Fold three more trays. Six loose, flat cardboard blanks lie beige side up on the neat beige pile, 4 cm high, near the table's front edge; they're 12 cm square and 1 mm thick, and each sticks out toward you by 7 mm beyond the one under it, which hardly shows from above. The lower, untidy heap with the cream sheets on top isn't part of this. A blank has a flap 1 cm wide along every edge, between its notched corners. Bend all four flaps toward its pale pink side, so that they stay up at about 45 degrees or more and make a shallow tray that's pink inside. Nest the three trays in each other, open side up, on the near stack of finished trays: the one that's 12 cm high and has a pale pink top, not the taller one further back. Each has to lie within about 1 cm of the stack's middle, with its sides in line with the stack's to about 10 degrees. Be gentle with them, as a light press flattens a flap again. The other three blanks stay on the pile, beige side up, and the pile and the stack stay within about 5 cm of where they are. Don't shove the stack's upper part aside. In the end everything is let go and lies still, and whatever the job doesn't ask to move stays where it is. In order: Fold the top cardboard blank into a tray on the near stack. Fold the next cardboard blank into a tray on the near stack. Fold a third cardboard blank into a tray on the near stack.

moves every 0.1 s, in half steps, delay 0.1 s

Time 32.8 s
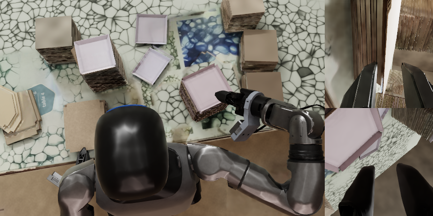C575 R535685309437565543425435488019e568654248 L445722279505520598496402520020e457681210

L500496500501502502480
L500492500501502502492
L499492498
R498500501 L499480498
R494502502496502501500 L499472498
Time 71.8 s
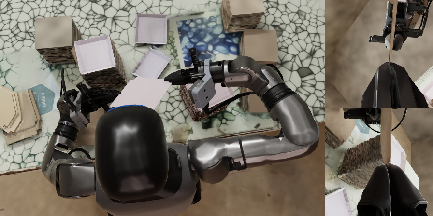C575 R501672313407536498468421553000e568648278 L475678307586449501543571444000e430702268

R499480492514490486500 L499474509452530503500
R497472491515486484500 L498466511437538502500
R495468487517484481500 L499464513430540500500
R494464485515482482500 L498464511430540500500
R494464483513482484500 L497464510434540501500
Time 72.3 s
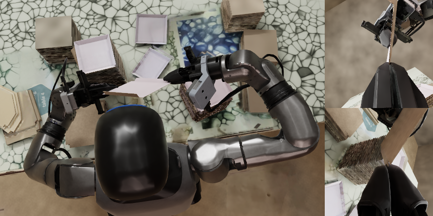C575 R501667312413548495454421540000e567648279 L474672309588452500524544413000e422695268

R493472488507484491500 L498474507451530499500
R494478489504488494500 L500480504465520498500
R495486493502494499521 L500488504482510498500
R496490495501496502521 L501492502494504500500
R498496501498500501514 L499496503
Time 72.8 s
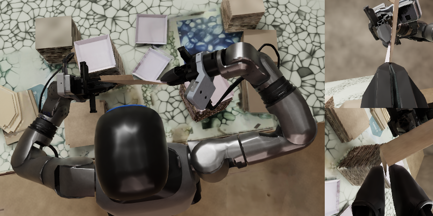C575 R500663309417555490445422531012e567649281 L473668311588452499507516402000e418690269

L498496501
L498496501
L498496501
L496498501
R515488499 L498498501
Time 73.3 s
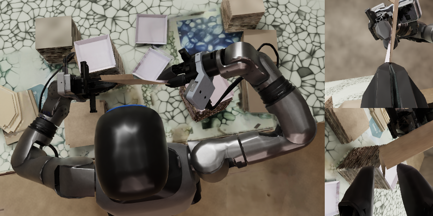C575 R499663309417555489445423531020e567649281 L473668311588452499507516401000e418689270

R528478494
R546474509509500514500 L502492518519492512500
R555474527518498525500 L506486534537486525500
R553482545509504535500 L512480549557478539500
R543484554496510542500 L516478554565474544500
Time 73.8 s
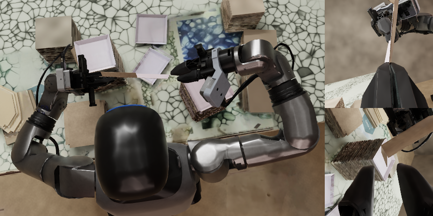C575 R507658312413548493452417527020e567648279 L474665314592460496510530405000e419687274

R533484550467516544500 L518476555570472547500
R529480545448518545500 L517478553569470547500
R524476530432516536500 L517484545558474541500
R520476520424512530500 L514488538548478533500
R514482508437506519500 L509492524532486522500
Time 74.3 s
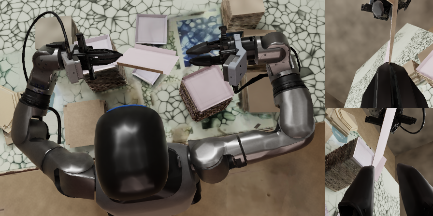C575 R513654321402518494481419556020e567650282 L478659324600492502507574433000e421680284

R509488501453504511500 L506496517520490514500
R506496498475502503500 L503498509511494507500
R503500497487500500500 L500498506505496502500
L500496504
L501496502
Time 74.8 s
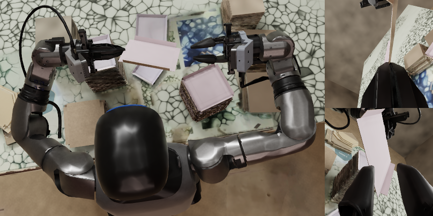C575 R515652322401509493488435575020e567650281 L479659326600500507504582442000e421678286

hold
hold
hold
hold
hold
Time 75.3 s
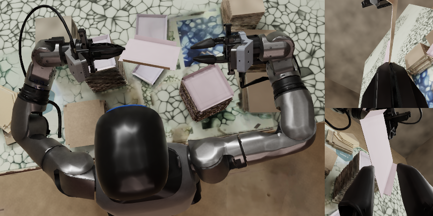C575 R515652321401510492488436576020e567649280 L479658327600500507504582443000e421678286

hold
R499502498503508497500
R499504496507516495500
R495512491516534486500
R491516486522546479500
R488520479526558473500
R483524476528564471500
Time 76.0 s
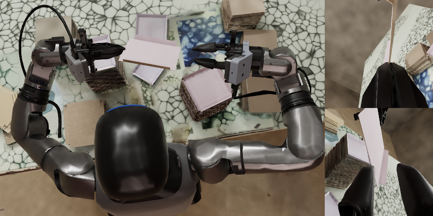C575 R515652320403517519501429570020e567643269 L479658327600500507504582443000e421678286

R468532488523558475500
R458534503521550477500
R454530515512526485500e492494490
R463524520505512492500e506500521
R479512518501504497480
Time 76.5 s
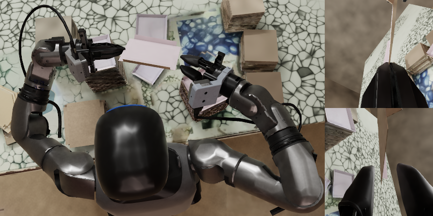C575 R508656320420525555512417555020e561636252 L479658327600500507504582443000e421678286

R493506511501502497480
R502504506501502497492
R502504506
R503504503
R503504503
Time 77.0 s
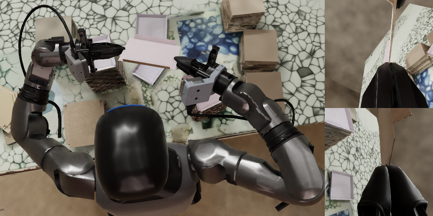C575 R506657321421525556512417554000e563636255 L479658327600500508504582443000e421678286

R508514499502494493500 L506510493505506509500
R515524494502488489500 L512518487511508517500
R531548485509474471500 L528540473522514541500
R543568478515462458500 L539556462528520560500
R553584476517452443500 L552572455532522576500
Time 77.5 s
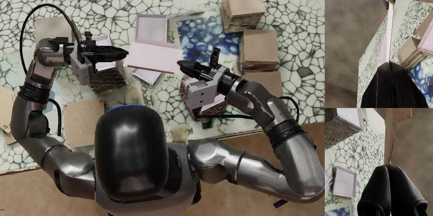C575 R509662320419532549497414551000e564638257 L482662324599515504489586450000e422676288

R559590474521450435500 L557580453533522579500
R561584480522452428500 L560582454532518580500
R560578482526454425500 L561580458529516579500
R556568490527458422500 L560576467525508574500
R554558495530460421500 L559574474522504571500
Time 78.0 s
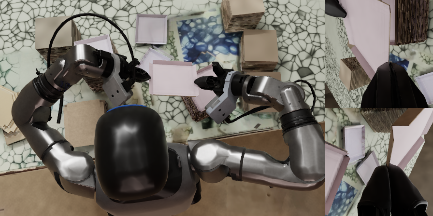C575 R521680314430566527440425526000e567643262 L494677315573568501434571476000e427668294

R552550502531466433500 L554572480520496554500
R550546507533472445500e510526498 L555570486521490539500e568470535
R539536507524480466500 L540556492517488517500e543484518
R529530504515488482500 L531542497511490502500
R516516503506496493500 L516522498505494496500
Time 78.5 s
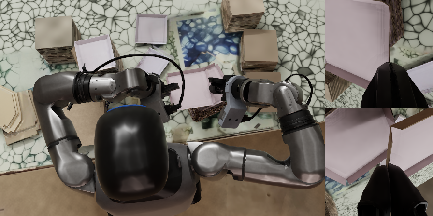C575 R531690314455584530411454496000e569647262 L505690311546587515414548483000e440661303

R510506503 L509510501
L503504501
L503502503
hold
hold
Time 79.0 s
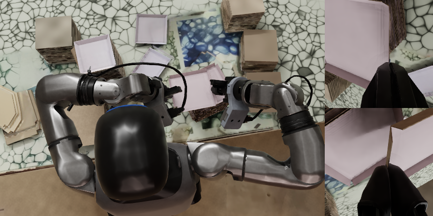C575 R533691314456584531411456494000e569648262 L506692311547587517415549482000e441661303

hold
hold
hold
hold
R505502507503496501500 L506500500503496501500
R510502511503492503500 L513500501503492503500
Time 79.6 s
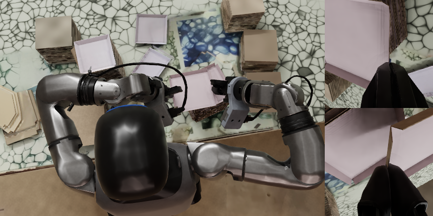C575 R533691315457584531410456493000e569648262 L507692311547587517415550482000e442661303

R522506520507486506500 L524502506507486506500
R528508524507482508500 L531502508509482507500
R531512525507482506500 L532502512511480507500
R530514523505482507500 L531502510510482505500
R529514521505484507500 L529504510510482505500
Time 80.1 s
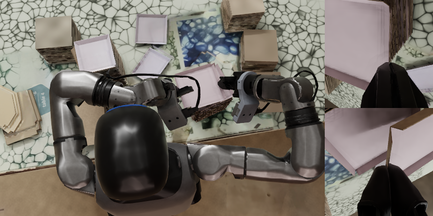C575 R538692319449580531414453481000e570651265 L512693312540588526415546475000e451659305

R529518521506484504500 L531506510508482505500
R530526523506482504500 L531516510508482505500
R529534526508482504500 L531524514510480505500
R520538520507486502500 L521530511510486503500
R511536513504492500500 L512530509507492502500
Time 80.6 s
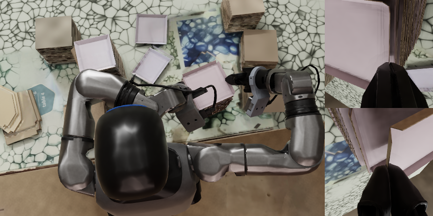C575 R544697324441576527420449469000e571653270 L519697313532588536417544467000e462658305

R502524506 L502518506
R501512502 L501510502
hold
hold
hold
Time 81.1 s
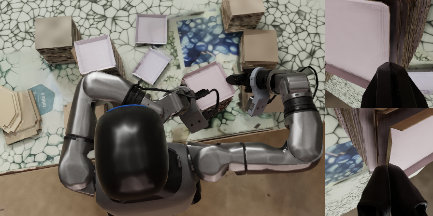C575 R545701325440575528421450466000e570653271 L520700314531587538417544466000e465660305

hold
hold
hold
R500500500500500500514 L500498500500500500514
R500500500500500500514 L500498500500500500514
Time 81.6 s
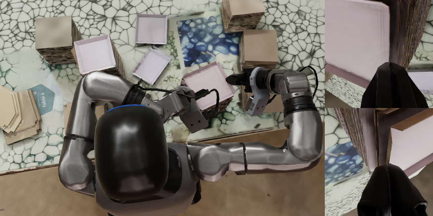C575 R545701325441576527421450466002e570653271 L520700314531587538417544466002e465660305

R498500501500500500510 L498498501500500500510
R498498501 L499498503
R497498499
hold
hold
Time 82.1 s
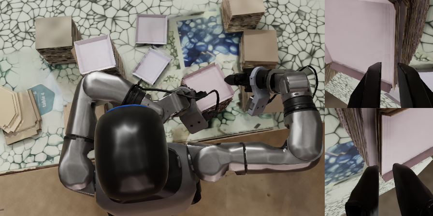C575 R545701325441576528420450466013e570653271 L520700314531587538417544467013e465660305

R509488495 L494484496
R519474489 L489470487
R518454474500496504507 L470462483480488492508
R512440464498494507507 L452464479458474484508
R492442456498490511500 L442476487438462476500
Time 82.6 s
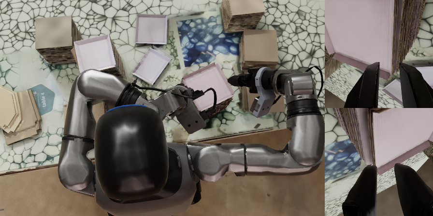C575 R547696322439574526422448465017e571653269 L517695313532588535420544460018e461658305

R477448455496486512500 L446488488431462474500
R467456457496486512500 L451498495431462474500e432534495
R466462459496486512500 L454498498433462474500e436530489
R473472467497490510500 L467500497447470479500
R478480476496492508500e496486489 L480500492462482484500
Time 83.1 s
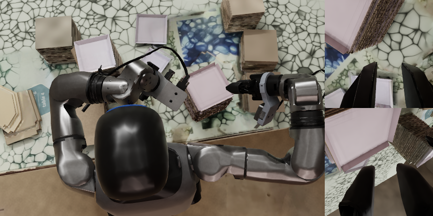C575 R542686313430569519430441460019e571652264 L504694313543590502446527420021e447665305

R486490486498496505500e495486493 L492496496482492492500
R492492495 L497498497492498496500
R494492502 L500500496
L500502496
L500502496
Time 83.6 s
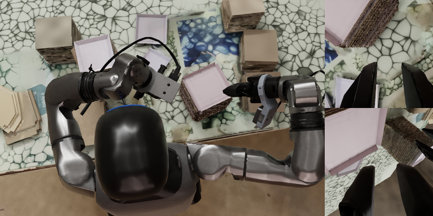C575 R540684311428568516432439459019e570651263 L502693312548588495453521414021e443668304

L500502496
L500500496
hold
hold
hold
